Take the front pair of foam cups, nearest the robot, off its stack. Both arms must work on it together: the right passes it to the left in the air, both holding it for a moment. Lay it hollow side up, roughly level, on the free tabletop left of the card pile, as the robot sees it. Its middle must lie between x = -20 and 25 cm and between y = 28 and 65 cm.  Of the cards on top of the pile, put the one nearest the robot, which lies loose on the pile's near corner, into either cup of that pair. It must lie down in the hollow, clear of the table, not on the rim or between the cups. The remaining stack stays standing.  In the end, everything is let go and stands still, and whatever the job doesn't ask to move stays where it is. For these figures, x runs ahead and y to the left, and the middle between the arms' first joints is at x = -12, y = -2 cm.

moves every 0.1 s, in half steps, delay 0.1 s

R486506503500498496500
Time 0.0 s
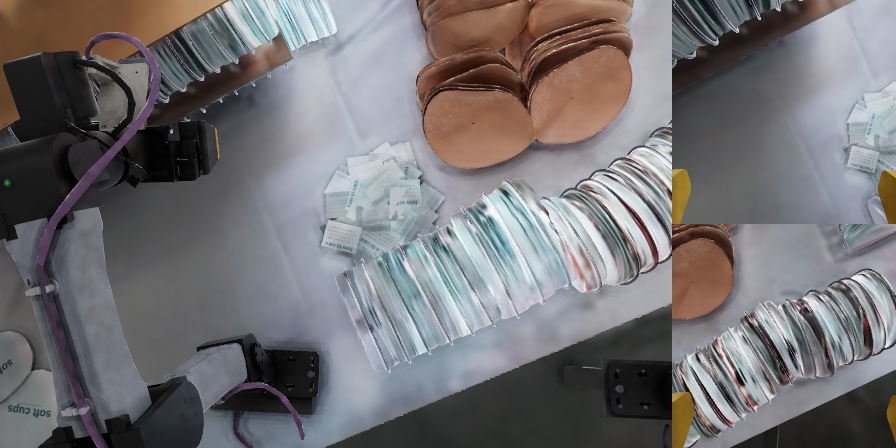C574 R600657308505588547600498493093 L422658313503589545600499496093

R474512504499494492500
R443524510499490482490
R421526514504486474490
R394536518507484462484
R384536523512484455489
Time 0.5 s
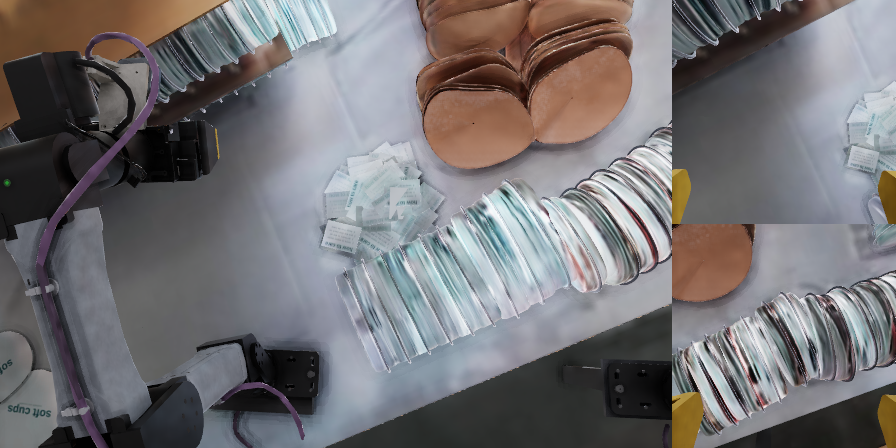C574 R590663309505590543600492504084 L422658313503589545600499496093

R379540531514486449483
R381544539516488447489
R380554545514490445483
R376560545514490443489
R374554542514488445483
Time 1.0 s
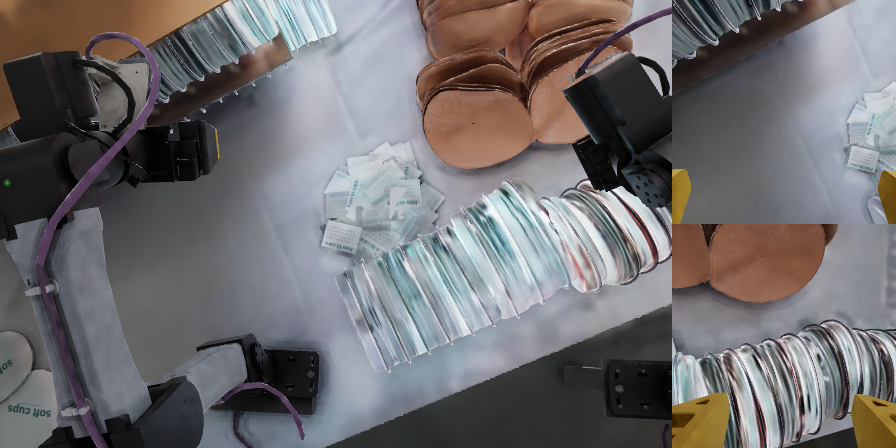C574 R556678312523585546586460531055 L422658313503589545600499496093

R370540546518484447489
R368530548520480449483
R368530542518478449488
R381538535514480449483
R396546526510482449489
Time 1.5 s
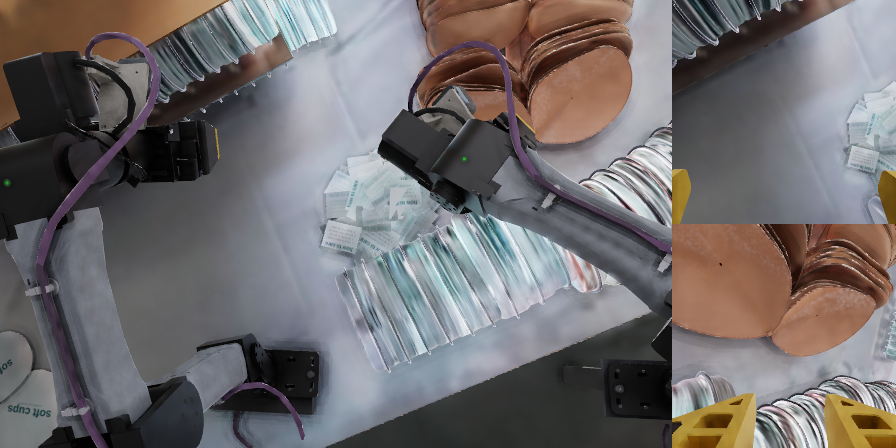C574 R523693320538573556563435543027 L422658313503589545600499496093

R426556518506486454494
R447560512505490460500
R473560506504494470500
R486560503504498476500
R498548500505500484500
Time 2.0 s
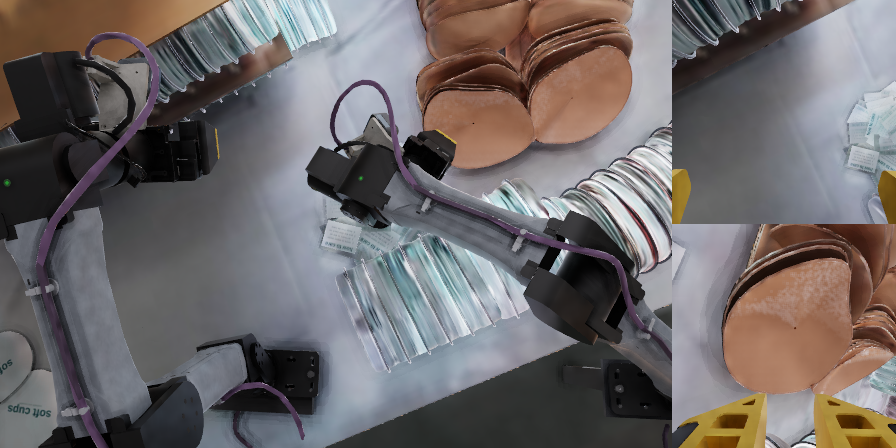C574 R505710324545565561545424547019 L422658313503589545600499496093

R498540504507500488500
R500524504509500493500
R504520502507500492500
R508518499505500490500
R508512499505500488500
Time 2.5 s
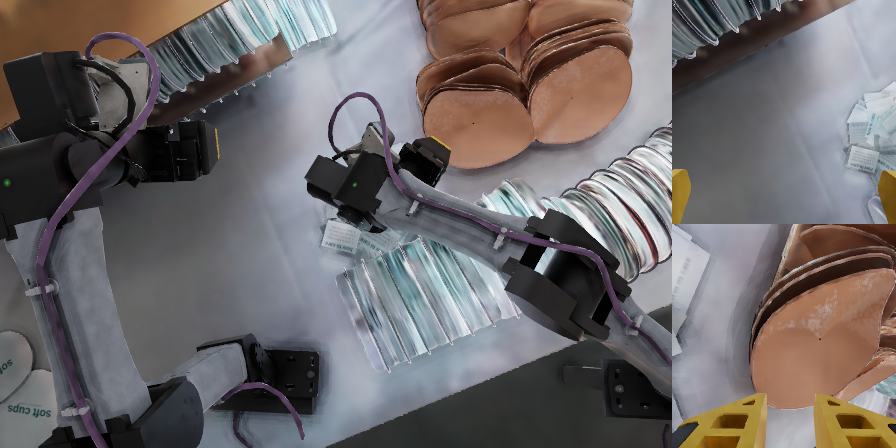C574 R504716324546564562544423547019 L422658313503589545600499496093

R508508497505500488500
R510508497503500488500
R510508497503500488500
R510508497503500488500
R510508497503500488500
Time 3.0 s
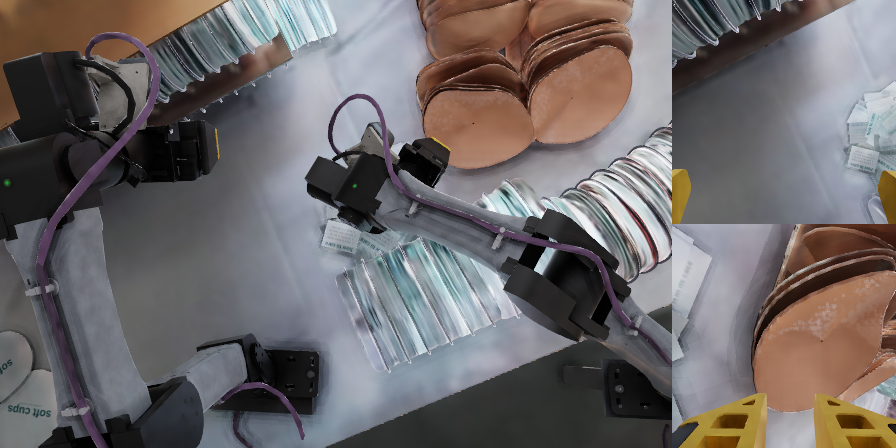C574 R504717325546563562544423546019 L422658313503589545600499496093

R510504497501500490500
R510500497499500492500
R508496497
R506496496
R504498498
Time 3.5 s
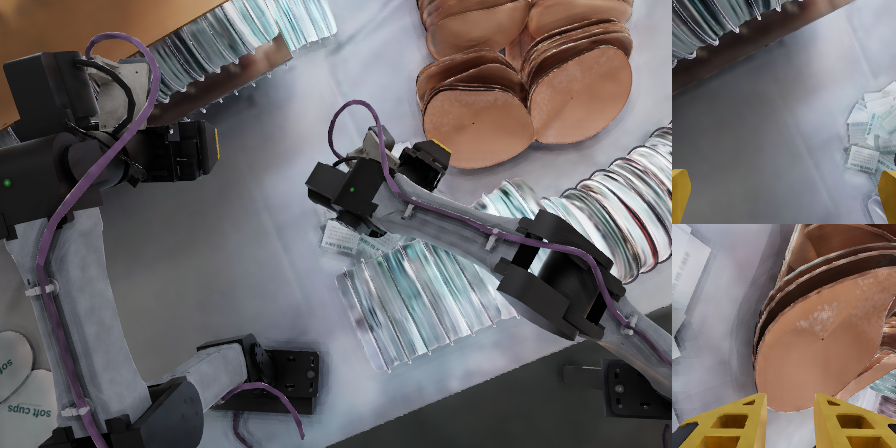C574 R505718324548561563540421545019 L422658313503589545600499496093

hold
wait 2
R498508502
R500516502500500502500
R500530502502502504500
R502542502
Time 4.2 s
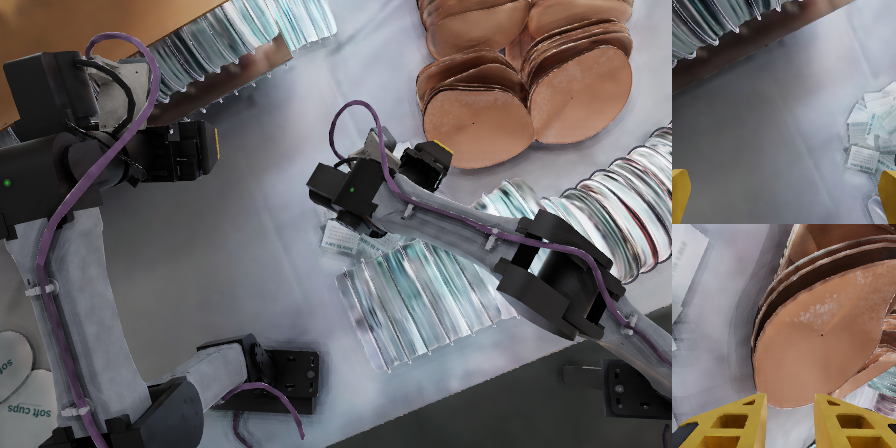C574 R505718324550560562539420546019 L422658313503589545600499496093

R501542510502502506500
R501536516503500508500
R498526520503500508500
R498518520503500508500
R496508520503500508500
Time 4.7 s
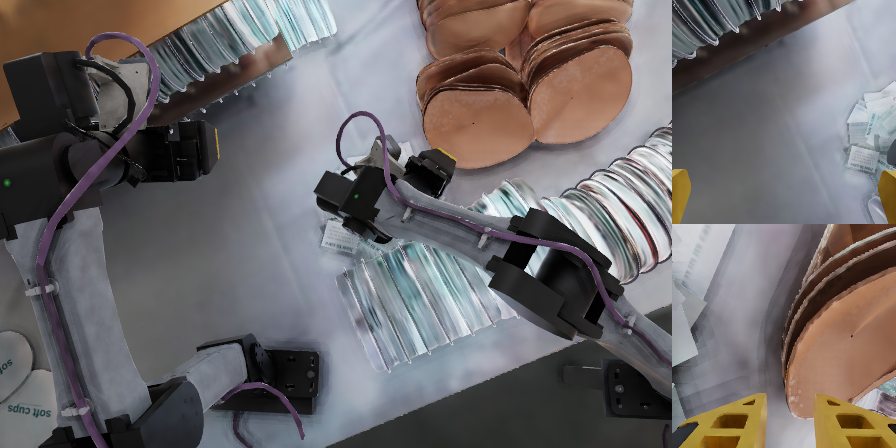C574 R507724323550560562539420546019 L422658313503589545600499496093

R499506518502500506500
R501506514
R501504514
R501504512
R501504512
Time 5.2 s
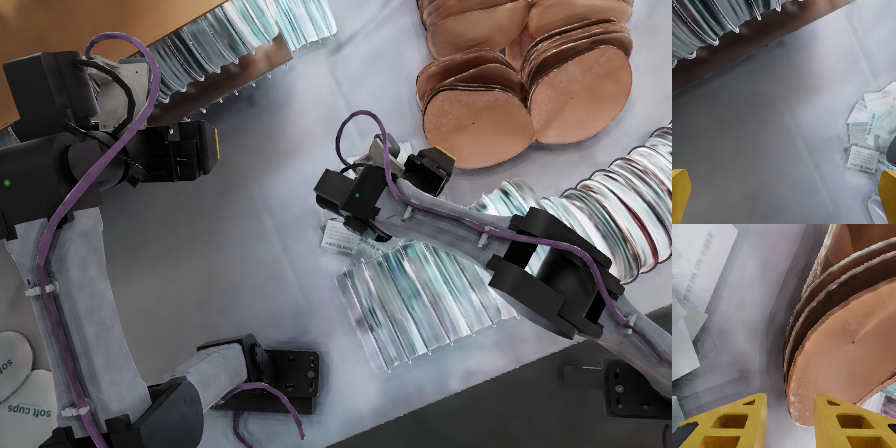C574 R506725324549561563540420546019 L422658313503589545600499496093

R501502510
R501500508
R498498504
hold
R498496498
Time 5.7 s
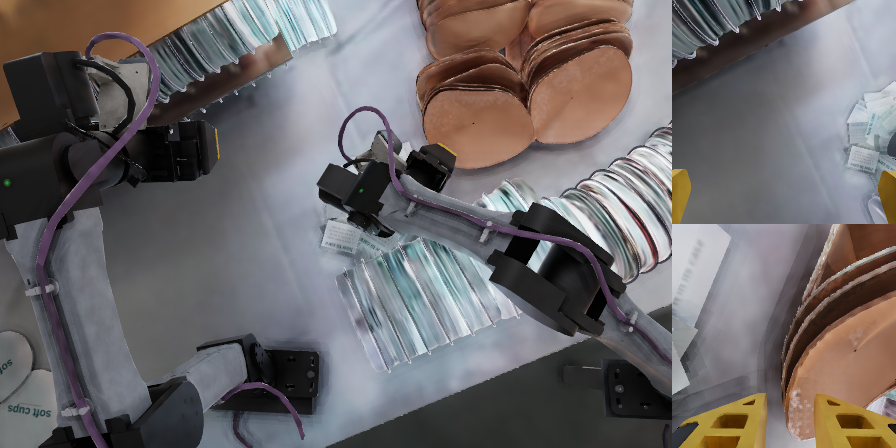C574 R507726326549561563540421545019 L422658313503589545600499496093

R498496498
R498496498
R498494498
R498494498
R498496498
R498496498
R500494500
R500492500
R502486502
R504480506
R507472509502500500500
R509462511
R509448513508500497492
R511434515515498493492
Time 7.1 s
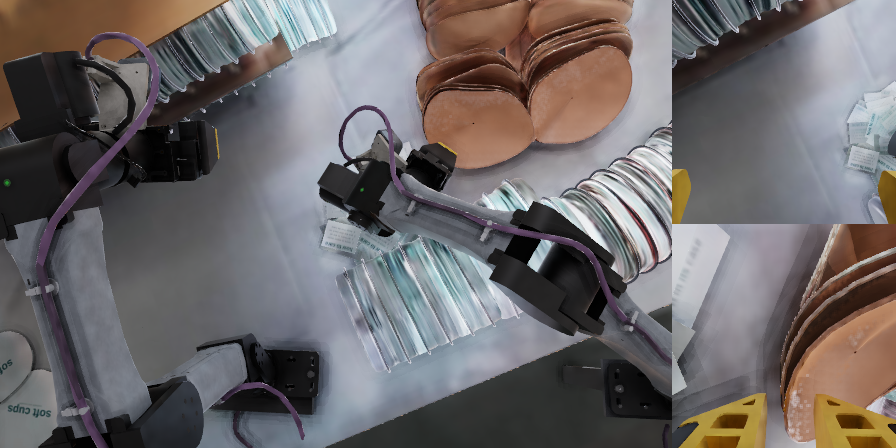C574 R507726326549561563540421546019 L422658313503589545600499496093

R509416515523494486494 L508500501
R509400517531490482500 L514502501500504498500
R505390514538482479500 L538504505498508496500
R505388510542474475500 L558506506496512496500
R494390504544464477491 L587510511493520491500
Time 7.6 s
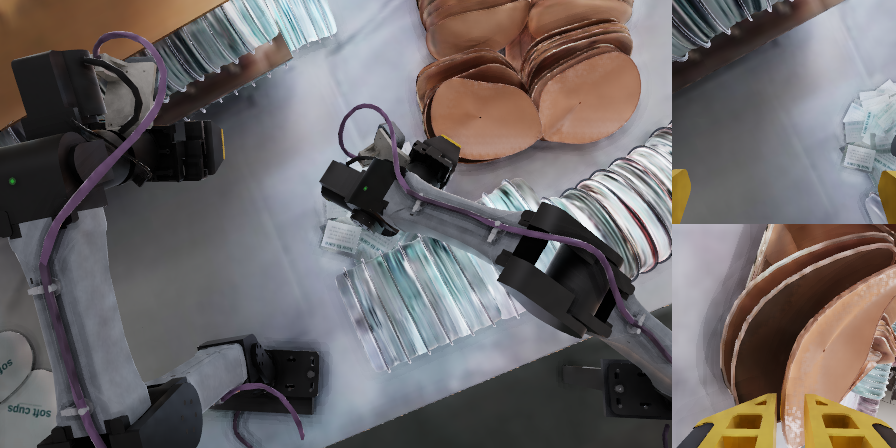C574 R510718328551550570531413539009 L425658313505589545600498492093

R478390500547458484491 L603512514491522491500
R457382491547448492500 L613514517489522489500
R441374485546442498500 L617508517491522487500
R420376472537438495500 L617500519495520488500
R403382460529436490497 L621498519495522486500
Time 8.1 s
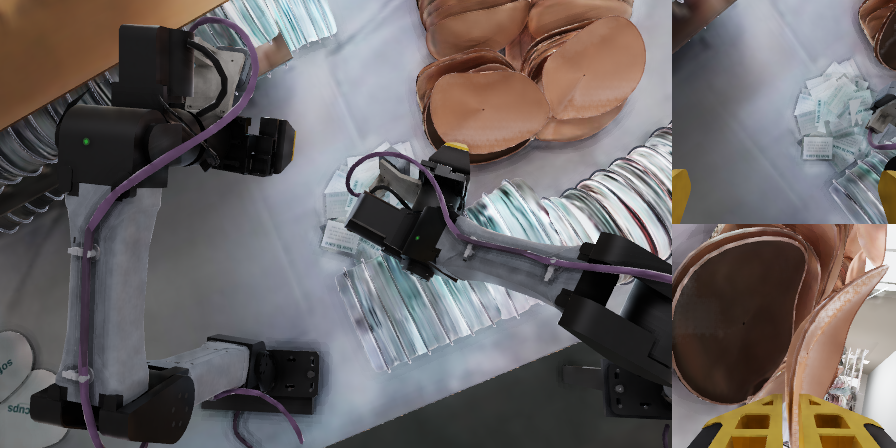C574 R512708324535533588507406532003 L446662315516592536596493474093

R394402444516438475497 L617500523497520486500
R387422435505442466497 L610502527497516486500
R389446427497444458497 L594508531499512486500
R396460422492446451497 L583510537499508488500
R398456424490448451497 L565512535501502488500
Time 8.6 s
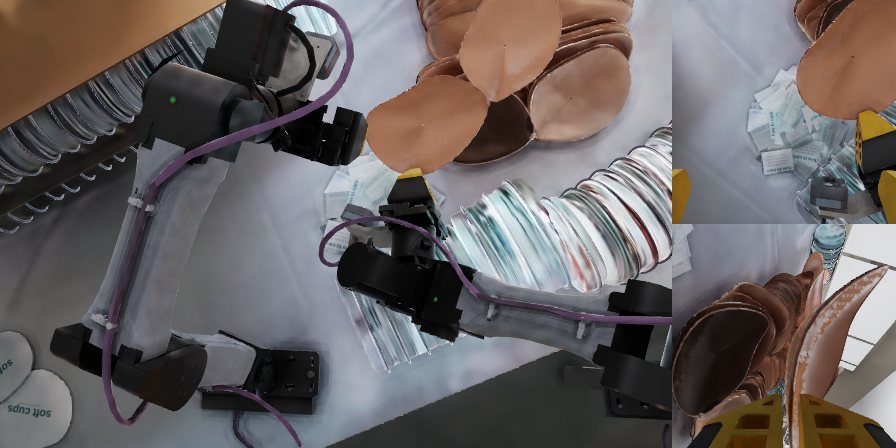C574 R494697311502526596471408526003 L469666319525593527591487460093

R401458426488450451497 L556510534503500490500
R422468440489460459497 L542506527505500490500
R443484453491468465497 L532502523505500492500
R466496473494480475497 L523500516502498494500
R479502486495488486497 L515500511
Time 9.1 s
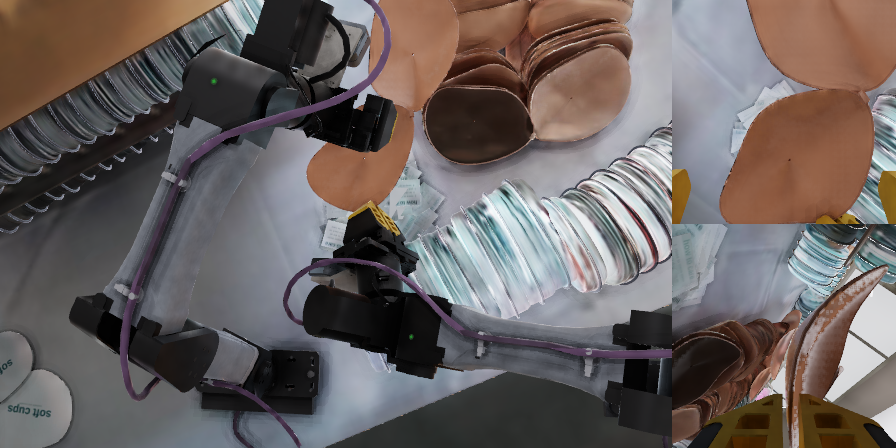C574 R480692299485534593443420520003 L476669323528592528590485459093

R481498492498494494497 L511498509
R479494492 L510498507
R476492494 L510496507
R476492494 L510496507
R480496494 L510496507
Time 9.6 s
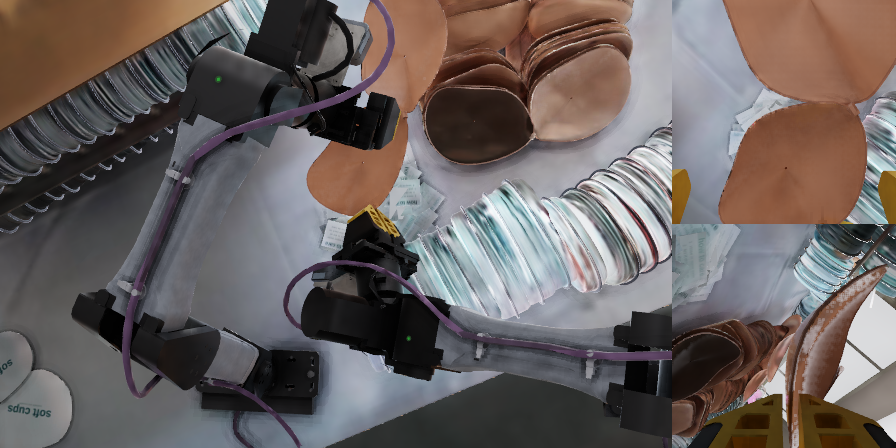C574 R479692298485536592438424520003 L477670324528592528590485460093

R488500497 L508494505
R492502499 L506492502
R496500500 L504494500
R496498502
R498496500
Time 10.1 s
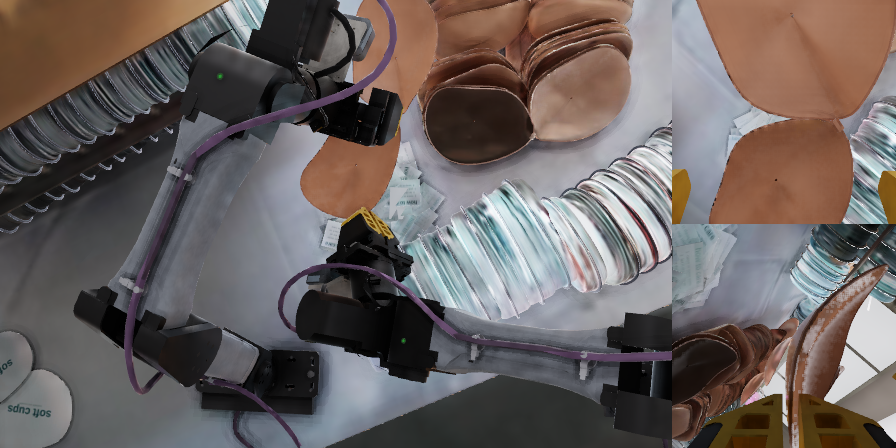C574 R478692298484537592437424519003 L478669325529591529590484460093

R498496500
R498496500
R498496500
hold
hold
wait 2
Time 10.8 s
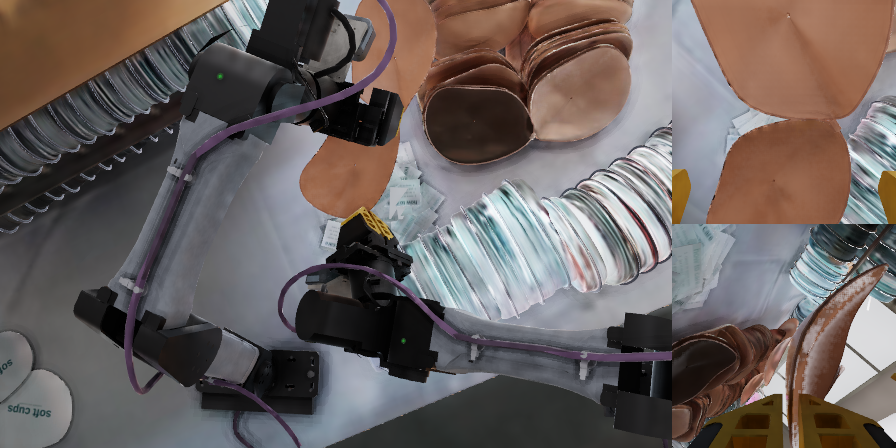C574 R478692298484536592438424519003 L478669325529591528590483460093

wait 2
L504506500500502500500
L510514505500504500500
L517528509500506502500
L525542514500508502500
L525558514500508504500
L523568514500506504500
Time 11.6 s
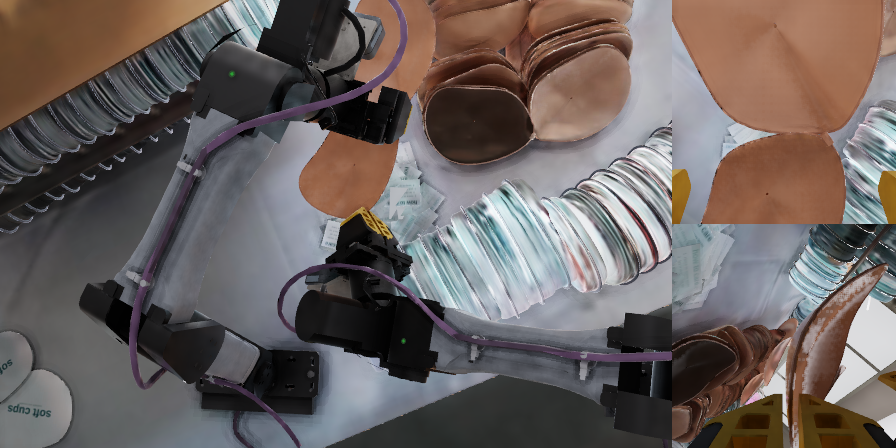C574 R477692298483536592438424519003 L481672326531591528589483458093

L517566515
L515560517
L509548517
L507538513
L501526508
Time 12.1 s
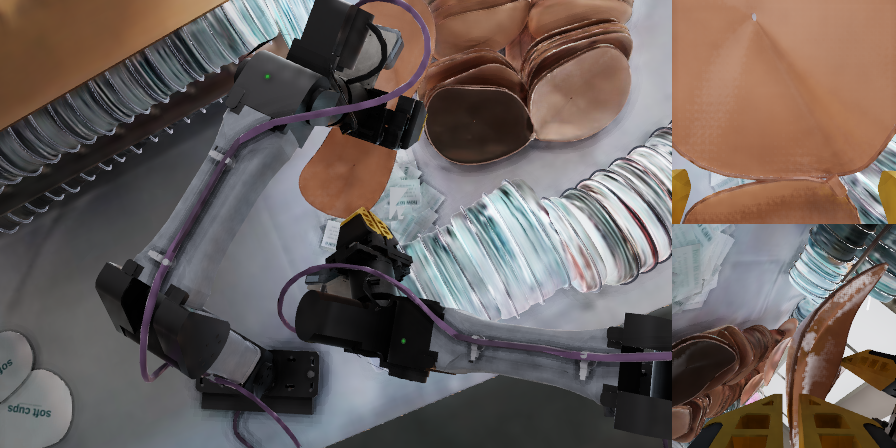C574 R477692298483536592438424519003 L485681328531591527588483456093

L498520504
L494518502
L492520499
L492516497
L494510500
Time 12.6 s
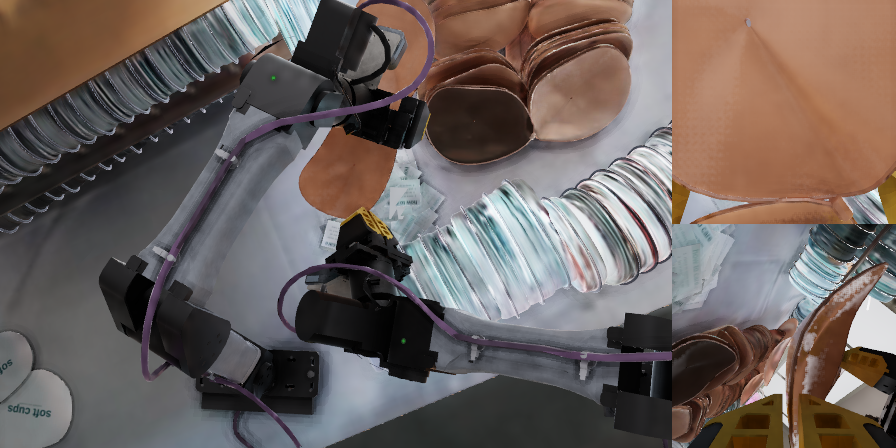C574 R477692298483536592438424519003 L486683329531591528588483455093

L494504502
L496502502
hold
hold
hold
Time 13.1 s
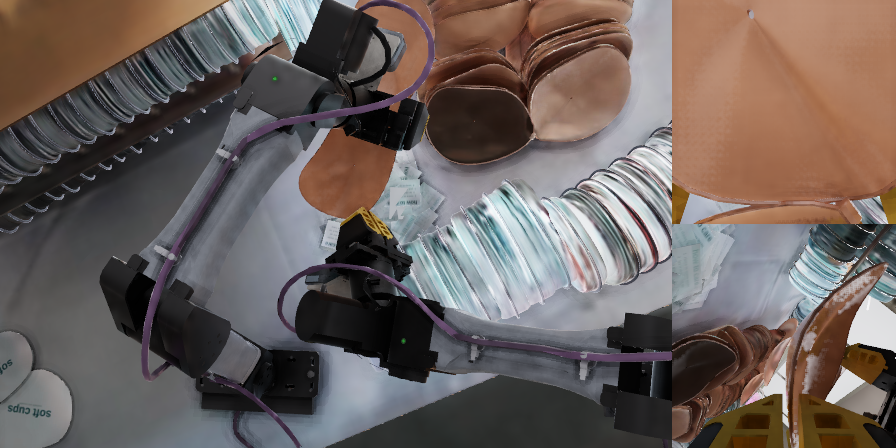C574 R477692298483536592438424519003 L485684329530591528588484456093

hold
L500500500498500500460
L500500500498500500460
L500500498498502500460
L502500496498502500460
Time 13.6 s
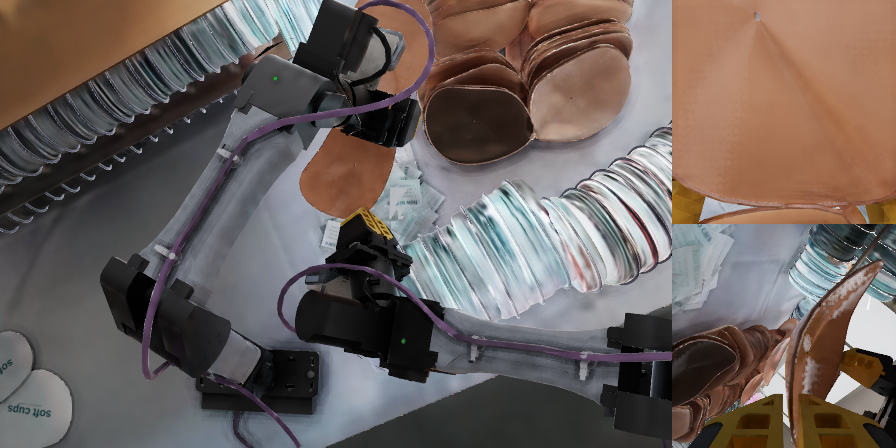C574 R477692298483536592438424519003 L485684329529591528589485456076

L502500496498502500460
L502500496498502500460
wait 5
L502498498
L500496498
L500496498
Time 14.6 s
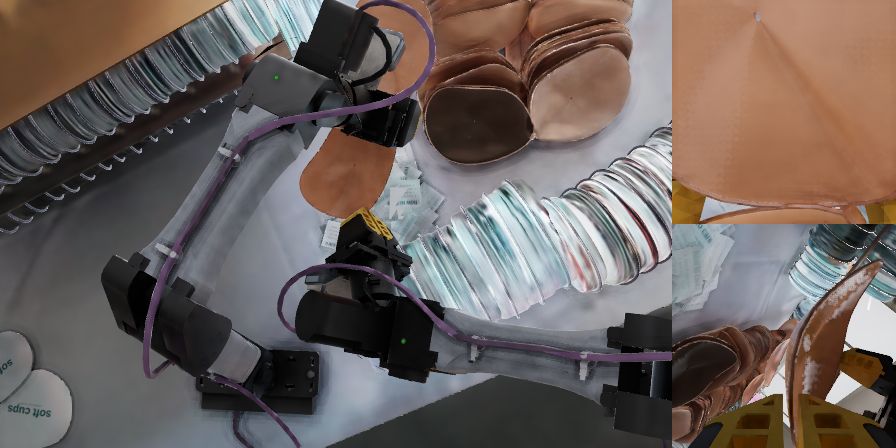C574 R477692298483536592439423519003 L485685329529592528589485456075

L500496498
L502496496
L500496498
L500496498
L500496498
R500500502500500500509
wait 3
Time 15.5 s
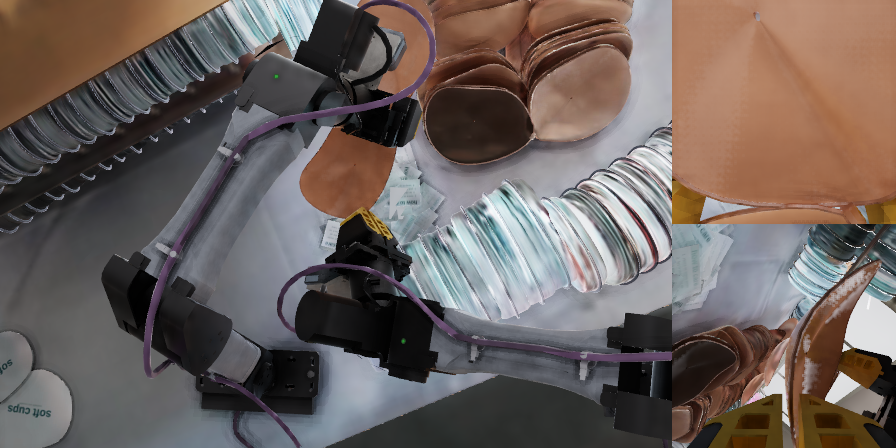C574 R477692298483536592439423519004 L485684329529592528588485455075

hold
R500500498498500500514
R500500496498500500510
R503492484498500500512 L498500500
R506488474498500500506 L496498504
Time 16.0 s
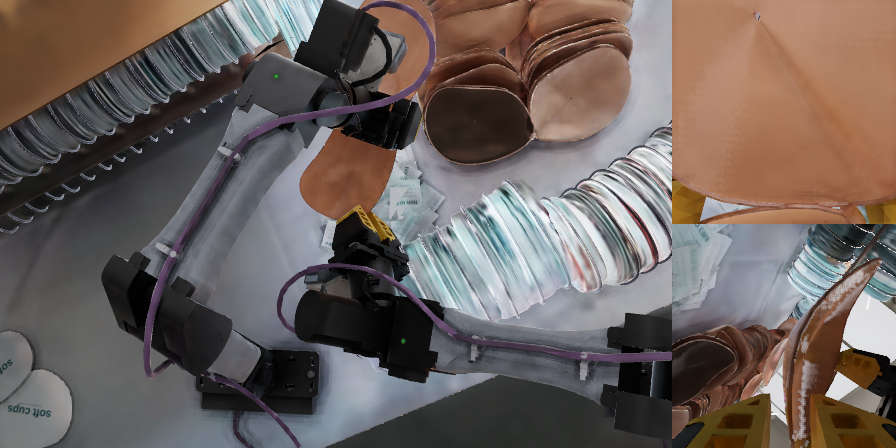C574 R477692298483536592439423519015 L485685328530592526588484455075

R519476459498500500511 L478504496502502502490
R532464450500502500507 L461508487502504504490
R561442461500504502510 L423518464499512510490
R586426475500506504507 L390522445497516514490
R617428497498512506510 L367520432497522516490
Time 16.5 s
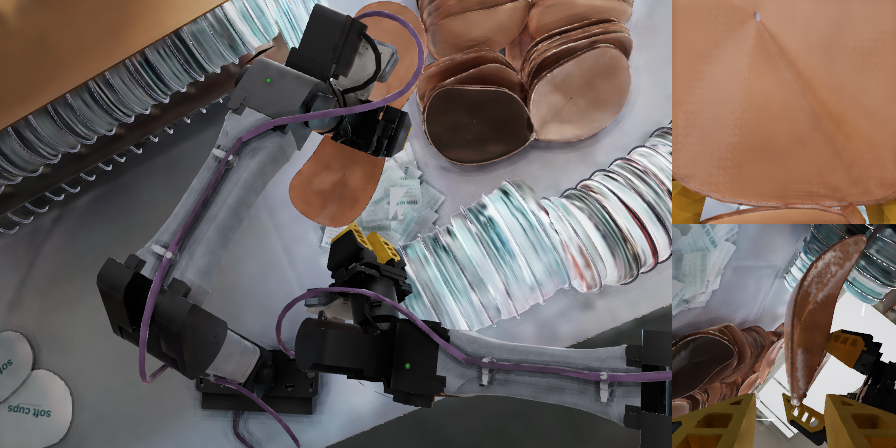C574 R478686290480537591438423517031 L479688326528593522587485453075

R636444509494516506507 L360522423497526518490
R639472519485526515506 L360532415494532520490
R638492529476536524500 L360538411492534519490
R636510533465546537500 L364550411490536519490
R634524530456550545500 L368558414490536519490
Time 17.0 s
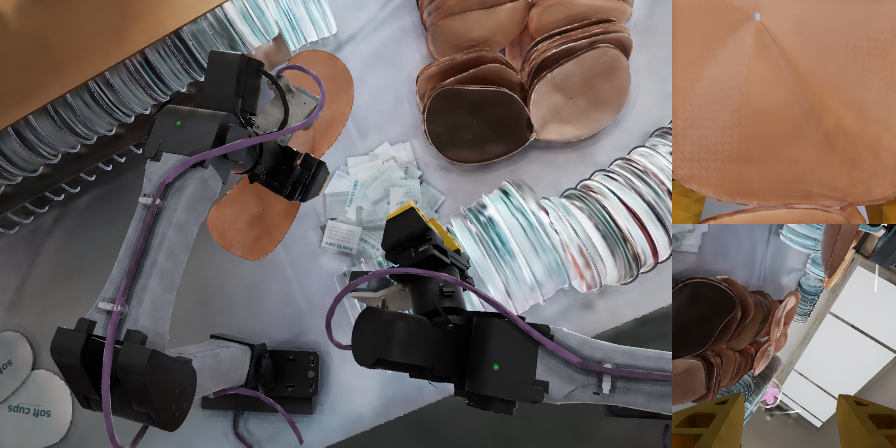C574 R499671292485538591454416527042 L450693314521596517582492444075

R633528524452554552500 L376572414490538519490
R633528522452554556500 L382584417490538519490
R629524518451556560506 L386592421492538519490
R625522514449554562506 L385594433496536522490
R616526509451552558505 L398592450500534520490
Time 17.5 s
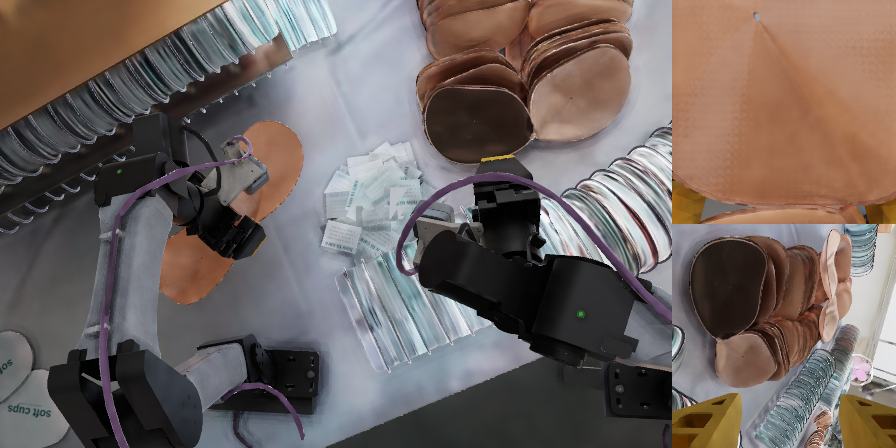C574 R522669301497555584499416555046 L426708297515599504574491433075

R602528504452546554500 L408590465504532520490
R575528494459534543500 L437584481505526518490
R551526488465526533500 L457580491503520514490
R525522482474514522500 L474564498503514512490
R512518481481508515500 L480550498503508510490
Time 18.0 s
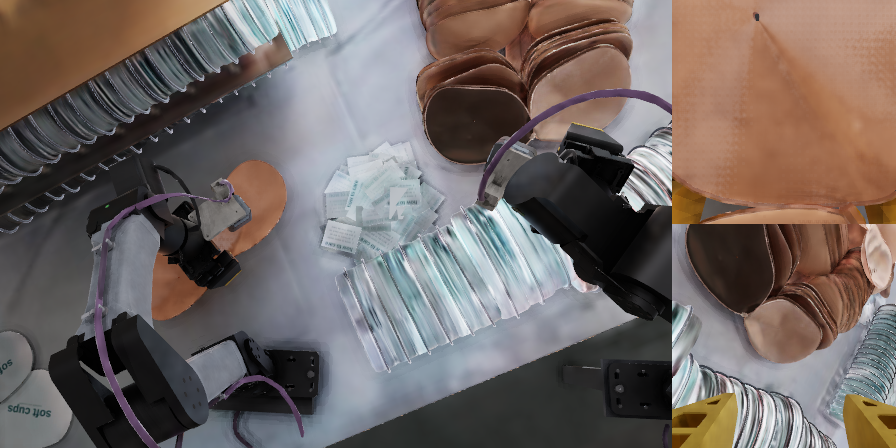C574 R538670305500569573535432564049 L414722291510599502566495425075

R507510483487504511500 L484534497501504508490
R509506485491504507500 L488526495499502508490
R511506487491506507500 L491520489498500506519
R513504489494506506500 L493518485496500506519
R511504491494506506500 L493518483496500506517
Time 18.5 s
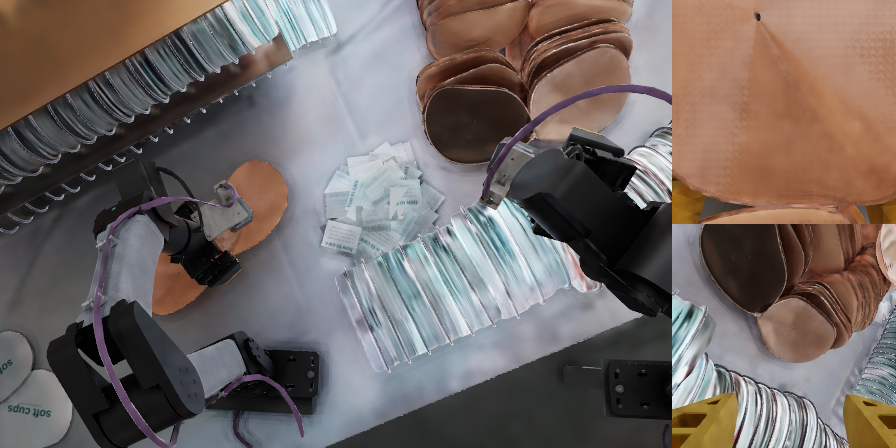C574 R538671304497573569539437568049 L412726293508600505563499422084

R509504493496504502500 L495518482494498504500
R504504496 L495514484496498504500
L495506492
L496502496
hold
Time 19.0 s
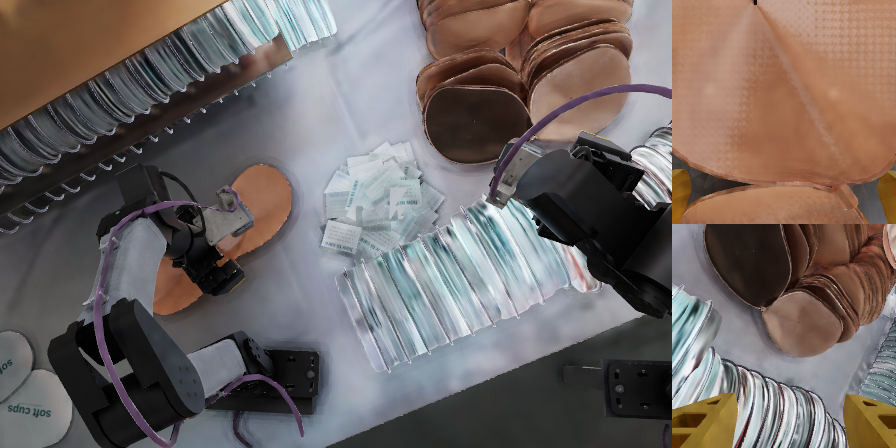C574 R540672303498574567542440568049 L411728291507600504563499422093

hold
hold
L500488498
L500476498
L512454501500506496500
L524432504500512494500
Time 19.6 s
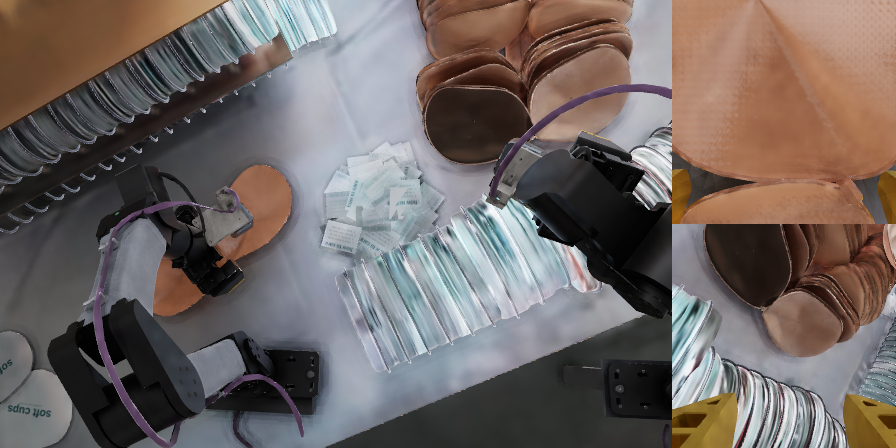C574 R540672303498574567542440568049 L411728290506600503563499422093

L553422512501526484494
L583424514502540474494
L623444514501558460489
L649456514500568452492
L663464517500574446489
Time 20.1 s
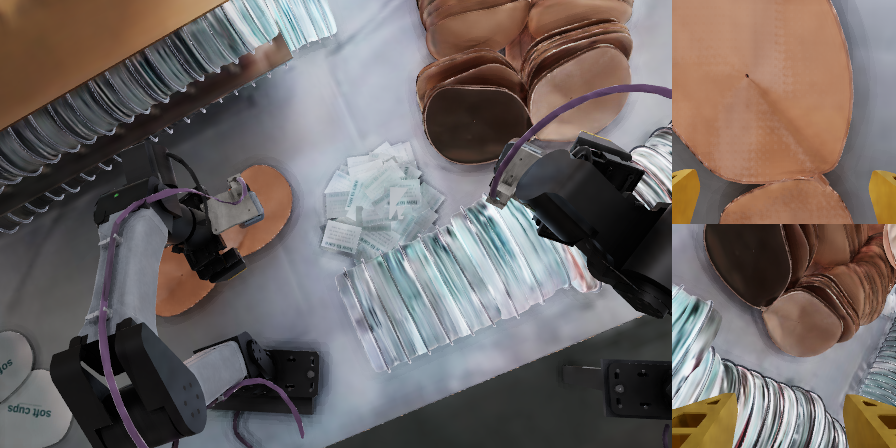C574 R540672303498574567542440568049 L421718295515599505545498411082

L667470521500576442492
L665472521501576440489
L663470521503578440492
L651476514502574442490
L640486507502570444493
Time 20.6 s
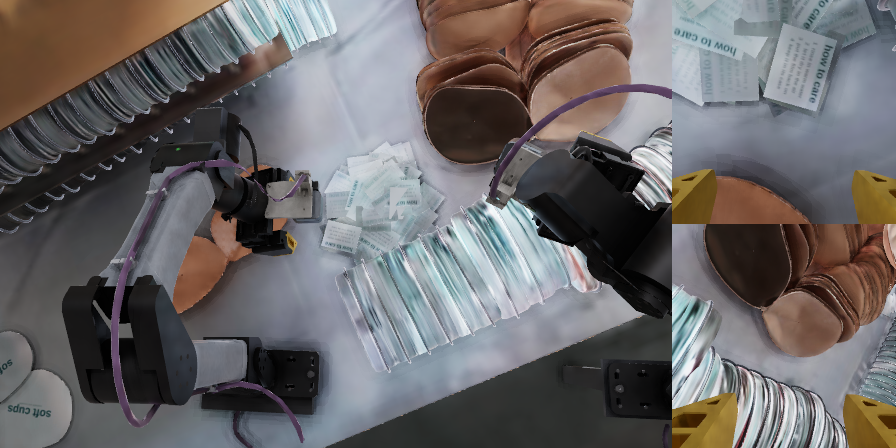C574 R540672303498574567542440568049 L450717301541591491494493400064

L615500495502560450493
L595508491501552456500
L569504493505536464500
L552500500506526470500
L538492505506516476500
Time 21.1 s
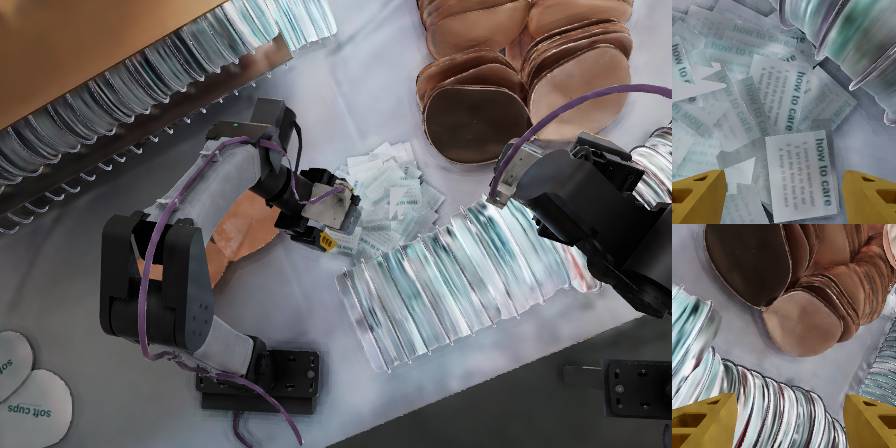C574 R540672303498574567542440568049 L466721299553580473459496409056

L530490504501510482500
L524488502499506486500
L522486502499504488500
L522486502499502488500
L522486502499502488500
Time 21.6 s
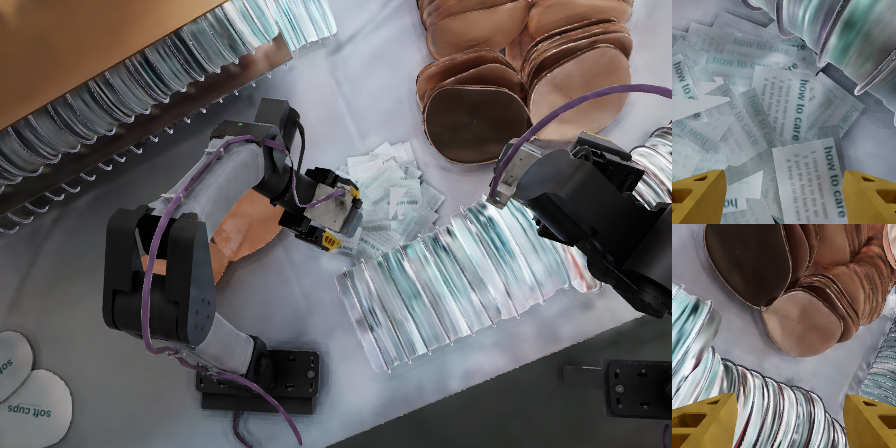C574 R540672303498574567541440568049 L467721299555579472455500411056

L518488503499502490500
L512492503498500494500
L506496500
L502498496
hold
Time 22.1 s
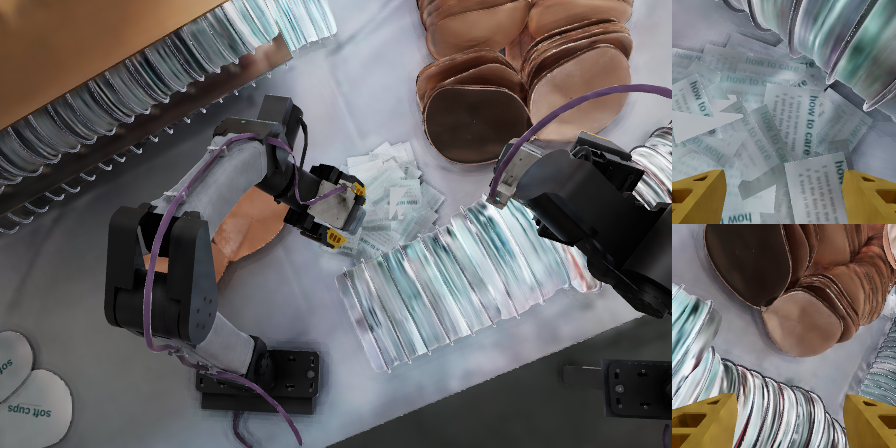C574 R540672303498574567541440568049 L470720300559576472454503411056

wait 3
L504506494498502502500
L511512491498506502500
L523526484498512504500
L531536482500516504500
L531542484502516504500
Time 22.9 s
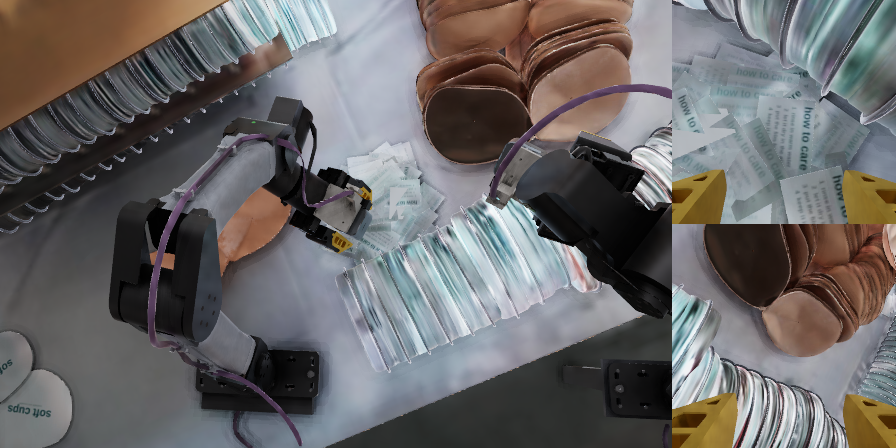C574 R540672303498574567541440568049 L473721297557575468450501414056

L529544488504514504500
L519542491504508504500
L511540493
L500536494
L498530496
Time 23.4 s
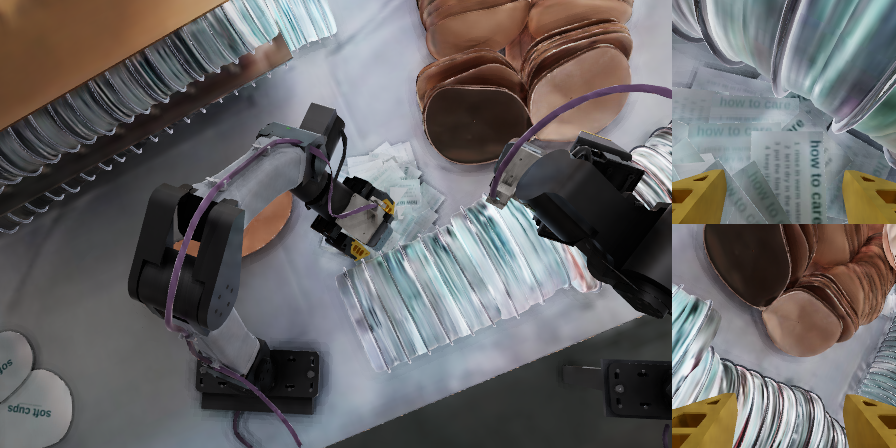C574 R540672303498574567541440568049 L479727295554575463442502419056

L496524498
L494520498
L492516495
L492516493
L492516493
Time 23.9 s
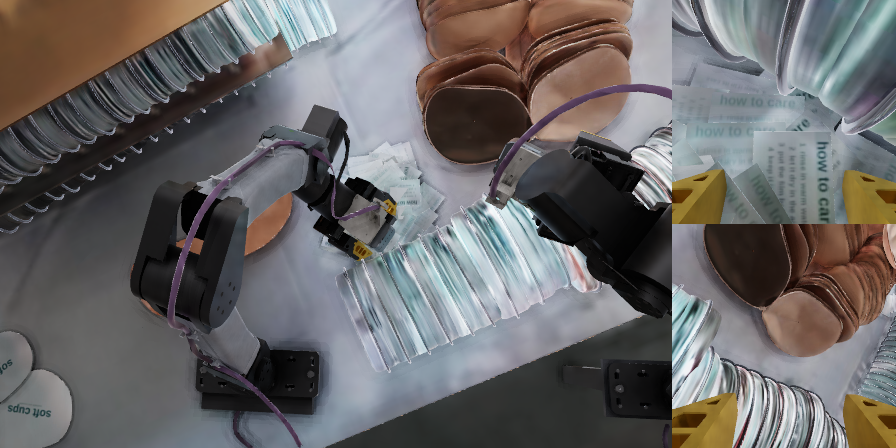C574 R540672303498574567541440568049 L480728295555576464442503418056

L492516493
L492514495
L494510496
L494508496
L494506496
